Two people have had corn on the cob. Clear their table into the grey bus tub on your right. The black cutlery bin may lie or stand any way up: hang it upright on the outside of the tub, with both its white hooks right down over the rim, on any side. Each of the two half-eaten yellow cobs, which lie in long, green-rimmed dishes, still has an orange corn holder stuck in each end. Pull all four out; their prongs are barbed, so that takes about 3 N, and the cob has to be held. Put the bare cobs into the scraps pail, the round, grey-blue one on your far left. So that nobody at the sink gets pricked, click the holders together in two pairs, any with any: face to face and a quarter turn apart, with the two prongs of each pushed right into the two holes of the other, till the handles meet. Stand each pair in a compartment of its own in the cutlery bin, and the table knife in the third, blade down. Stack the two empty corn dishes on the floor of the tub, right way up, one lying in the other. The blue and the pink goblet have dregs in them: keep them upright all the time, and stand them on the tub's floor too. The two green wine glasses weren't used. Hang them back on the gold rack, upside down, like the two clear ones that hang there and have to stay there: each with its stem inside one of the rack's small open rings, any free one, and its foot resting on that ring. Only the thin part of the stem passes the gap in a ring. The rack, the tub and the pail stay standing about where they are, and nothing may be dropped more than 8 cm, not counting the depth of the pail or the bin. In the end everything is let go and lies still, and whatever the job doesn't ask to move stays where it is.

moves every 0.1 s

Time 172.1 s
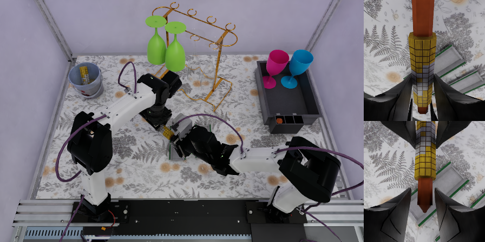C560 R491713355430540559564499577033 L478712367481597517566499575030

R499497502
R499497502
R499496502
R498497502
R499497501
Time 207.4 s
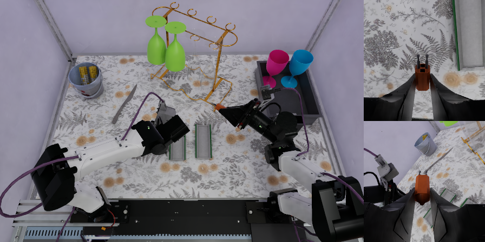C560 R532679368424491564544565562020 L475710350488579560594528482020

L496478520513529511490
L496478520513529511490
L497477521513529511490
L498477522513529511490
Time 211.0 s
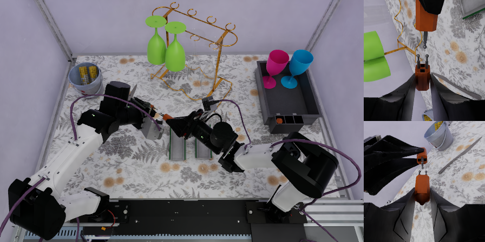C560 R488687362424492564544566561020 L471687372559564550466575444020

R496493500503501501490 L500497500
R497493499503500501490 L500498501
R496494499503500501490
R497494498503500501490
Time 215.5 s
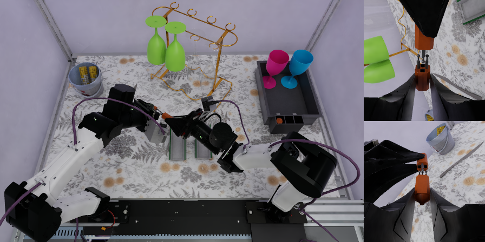C560 R487685362424489564544564563020 L474685369559563551465576446020

hold
hold
R500501500500500499506 L502501499500501500506
L503501499
L506501497500502500500
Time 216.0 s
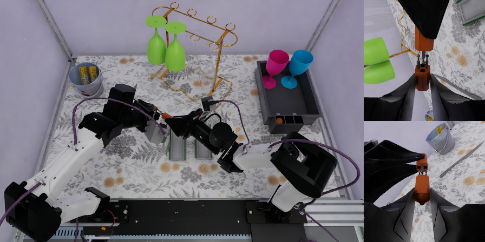C560 R487685362424489564544564563020 L475685369559563550465576446020

L508501495500503500500
L509501495500503500500
L508501495500503500500
L508500495500503500500
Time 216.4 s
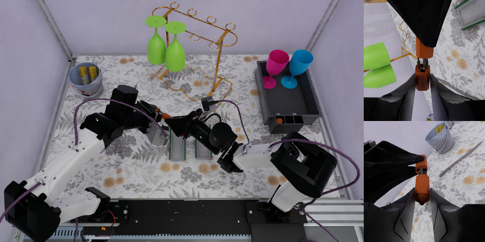C560 R487686362424490564544564562020 L477686368561563548463576447020

L510500494500504500500
L513500491500505500500
L515500490499506499500
L515499490499507498500
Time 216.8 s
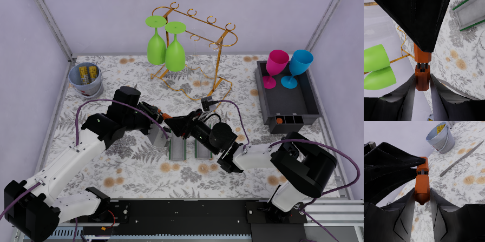C560 R487686362424490564544564563020 L479686366561564547461576447020

L515498490499507497500
L510498494499505497500
L511498493499506497500
L512498492499507497500
L513498491499507496500
L513498491499507496500
L513498491499507496500
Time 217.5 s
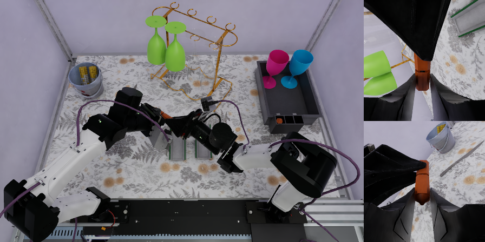C560 R487686361424490564544564563020 L480686365562564545460575448020

L512498492499506497500
L510498493499506497500
L510498494499505497500
L509498494499505497500
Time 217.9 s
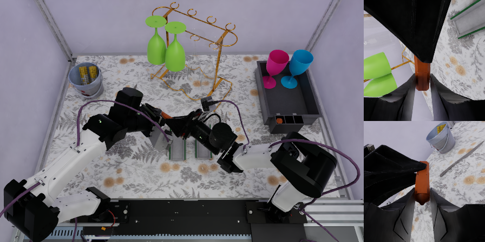C560 R487686361424490564544564563020 L481686364563564544460575448020

L509498495499505497500
L508498495499505497500
R500500501500500500490 L504498499501502499521
L500498503502500500521
L497498505502498501517
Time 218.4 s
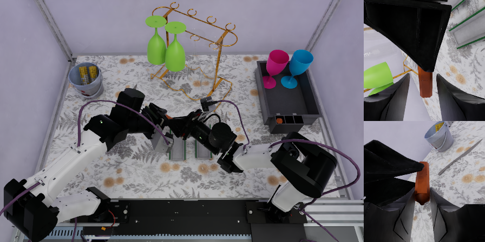C560 R487687361424491564545564563020 L485686361569562537459576449040

R499496499 L487499514504492504500
R499494499 L482498513503490504500
R499494499 L478495513503489504500
R504495497 L472489509500486502500
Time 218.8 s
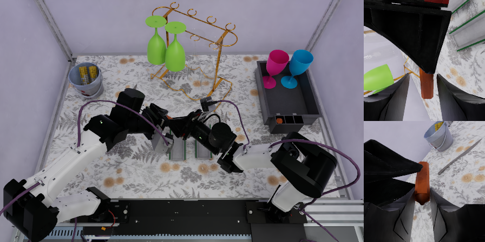C560 R487687361424492564545564562020 L486685360570561536460576449040

R508496494 L466484504497484501500
R522497493497500499490 L465484504496484501500
R536498491494501496490 L467487505497484502500
R534498492494501496490 L472495507497486504500
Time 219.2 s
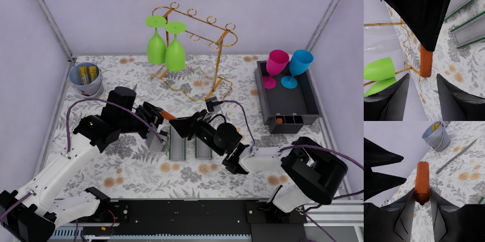C560 R493684361425492566547564561020 L482680358571559538466576446040

R537504497491500492490 L476502509498487505500
R536518499486499487490 L478502512499488506500
R541529501482499483490 L478501513500488506500
R544527499480499483490 L479501514501489506500
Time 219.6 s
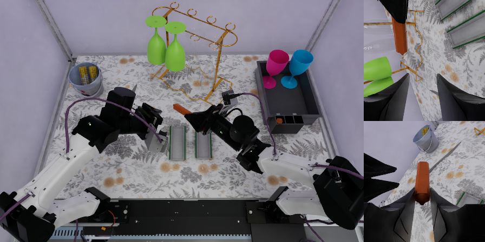C560 R506681363428501569554564555020 L481680357571560537466575443040

R542525497479497483490 L479500514501489506500
R540523497479497483490 L481501514502490505500
R540519497480496483490 L485502511502491505500
R541519495480496483490 L489504509501493505500
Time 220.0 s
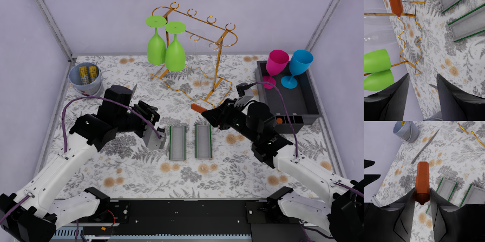C560 R520683367432521570564563544020 L478679359567562541468574441040

R540519493480496483490 L492503506501495504500
R541518492480496483490 L496503504500495502540
R542517491480495484490 L499503503499495500540
R541516491481495485490 L502504502499496499539
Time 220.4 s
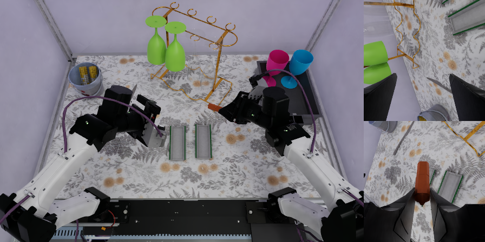C560 R535683370439540568575558533020 L476680361563563545470573439081

R541517491480495485490 L504506502497493496513
R540519490479495485490 L508508501496491495508
R540518490479495486490 L510510501495489493500
R541516490480496487490 L510514502494487492500
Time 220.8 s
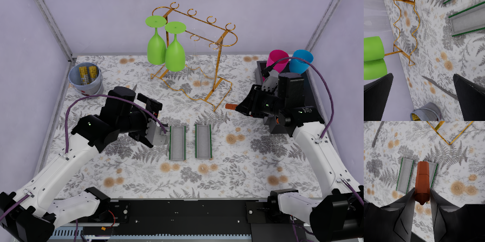C560 R549684372448557563583550524020 L477681360561563548478572434090

R541515489480496487490 L509517503493485492500
R539514489480496488490 L508516504494484492500
R540512489480496488490 L509516504494484491500
R541512489480497488490 L509516505494483491500
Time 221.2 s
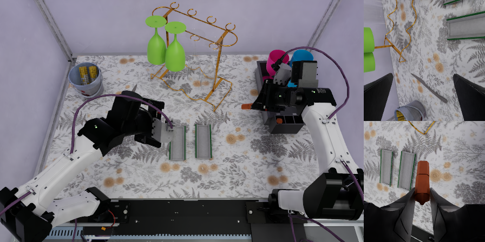C560 R563685374457572555590541517020 L478684360557563553493568427090

R542512489480498488490 L509516505494483491500
R544512489480499488490 L510515505494483491500
R545511489480499488490 L509516504494483491500
R544510489480500488490 L509516504494483491500
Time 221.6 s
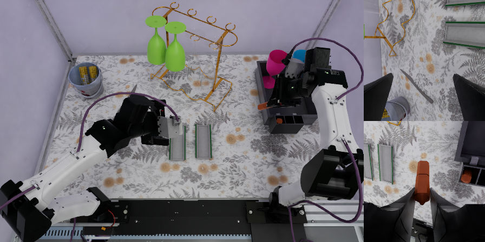C560 R577685377468583546595530511020 L480688361552563557509563423090

R544510489480500487490 L509516504494483491500
R544510488479500487490 L509516504494483490500
R544509488479500488490 L509516503494484490500
R545509488479501488490 L508516503494483490500
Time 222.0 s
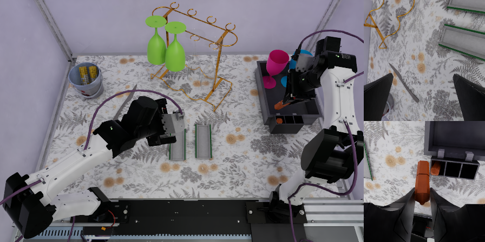C560 R591686380481592535598517507020 L482691361548563561526556422090

R546509487478502488490 L509516502494483491500
R543508486479502489490 L509516502495484491500
R541513486480501489490 L510517502494481490500
R538519485481501490490 L510517503493479489500
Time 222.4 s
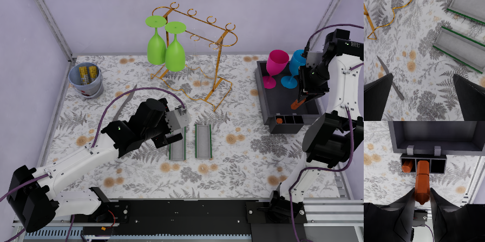C560 R603686382493596526600506503020 L484694361543564564540550423090

R525521483484501493490 L511519503492477488500
R515521485488500496490 L512518504492476487500
R506515486491500499490 L513514504493475486500
R501512487493500500490 L514510505493474485500
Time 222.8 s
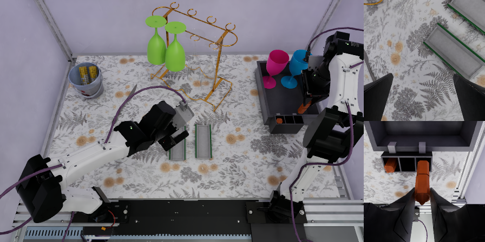C560 R610690381501598519600499503020 L486703361532569565562536431090

R500509488494501501490 L515507506494474484500
R500508489494501501490 L515507506494474484500
R499507488494501502490 L514510504493474485500
R499507488494501502490 L513511503493475486500
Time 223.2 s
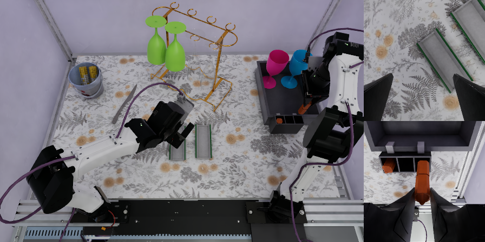C560 R610691381501598518600498503020 L490706363524571566581522446090

R498507489494501502490 L512512502492475487500
R498505490495500502490 L511513501491475488500
R498503493496500501490 L510514500491475488500
R499502495 L510516499491475489500
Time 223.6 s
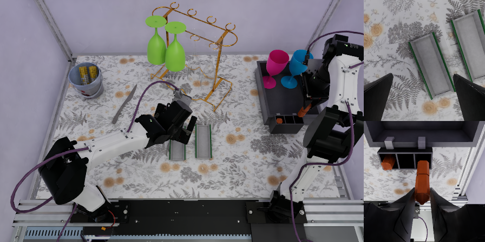C560 R610692379500599514600499503020 L493710364517575564594508466090

R499501497 L509517498491475489500
L509516499491475489500
L507516499492478491500
L505516498494483493500
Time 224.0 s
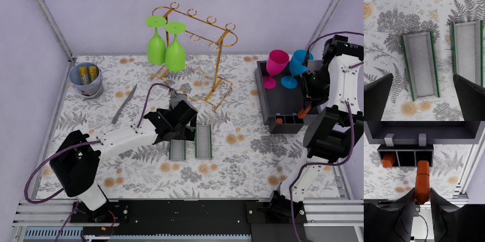C560 R610692378500599513600500503020 L496715364511579560599496488090

L503515498496487495500
L502513499497490497500
L501510499498494498500
L500510499499496500500
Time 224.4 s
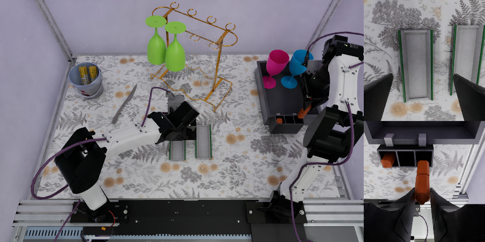C560 R610692378500599513600500503020 L497718364509581558600491497090

L500510499
L501512499
L500513499500499501500
L500511499
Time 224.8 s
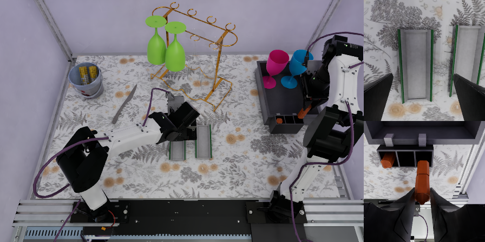C560 R610693378500599512600500503020 L497719364508581558600490500090

L500509499
L499508499
L499508499
L499508499
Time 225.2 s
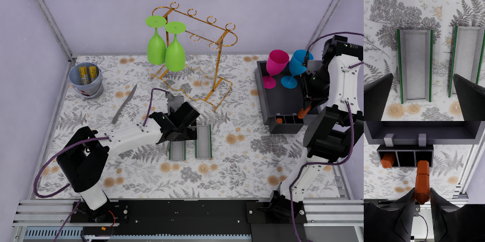C560 R610693378500599512600500503020 L497719364508581558599490501090

L499509498
L498508499
L497507498
L499503499
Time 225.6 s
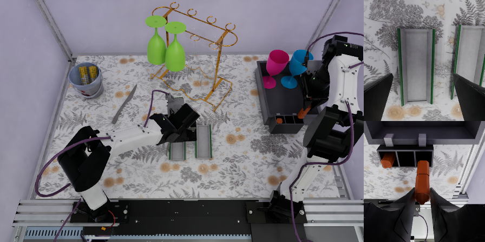C560 R610693378500599512600500503020 L497722364507581558600491501090

hold
hold
hold
hold
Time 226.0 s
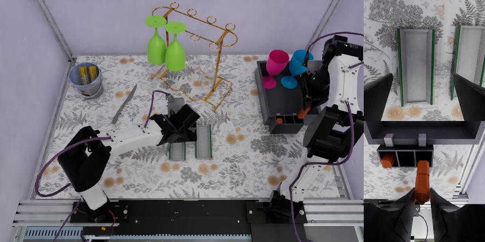C560 R610693378500599512600500503020 L497722364507581558600491501090

hold
R500501501 L499503499499500501492
R500502501 L498505499499500502492
R501506501 L497513498497500503494
R500510500 L496521498496500505500
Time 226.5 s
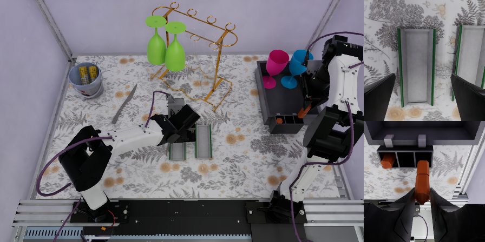C560 R610693378500599513600500503020 L497723364506582558600492501083

R500514500 L495527497494500506500
R500515499 L495528496494500507500
R500513500 L496522497495500505500
R501512500 L497515498496500503500
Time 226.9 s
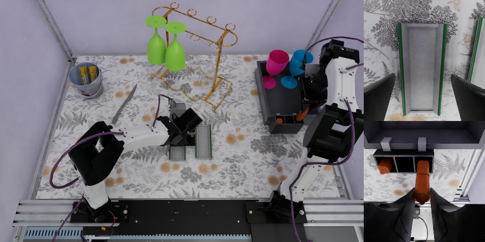C560 R610697378500599511600500503020 L495731363501585553600499501083

R500512500 L499507499
R500511500 L499503500
R501510500
R500510500503500499490
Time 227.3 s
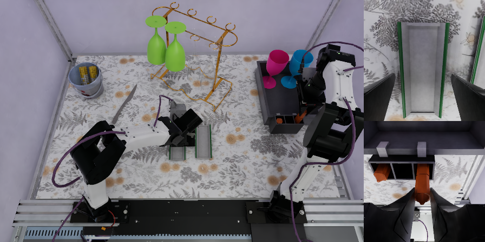C560 R610703378499599510600500503020 L495732363500585552600500501083

R500509499503500499490
R500507499503500499490
R501502499504500499490
R501501500504500499490
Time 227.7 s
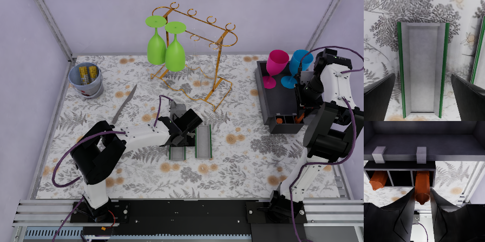C560 R610707378499599510600501503020 L495732363500585552600500501083

R500501499503500499490
R500500498503500499490
R500499498503500499490
R500499498503500499490
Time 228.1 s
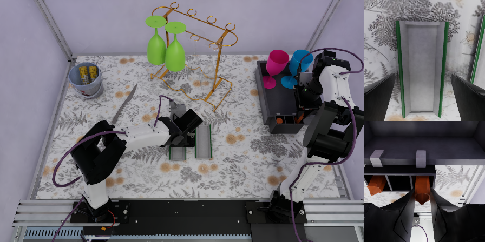C560 R610709378499599510600500503020 L495733362500586552600499501083

R500496498503500499490
R500495497
R500494497
R500494497
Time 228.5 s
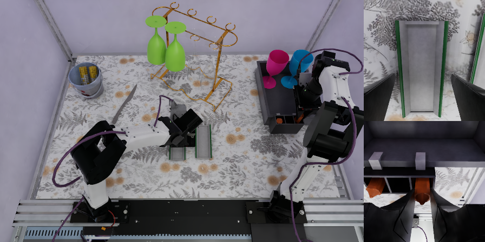C560 R611710379499599511600500503020 L495733362500586551600499500083

R499493496
R499493496
R499493497
R500494499
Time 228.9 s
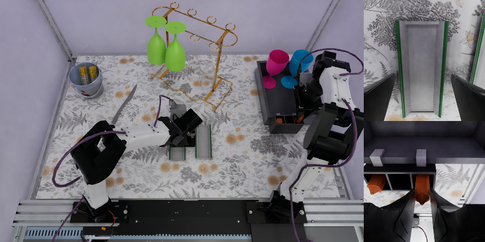C560 R610708378500599513600500503020 L495733362500586551600499500083

R501497500
R500501499
R500502500
R501502500
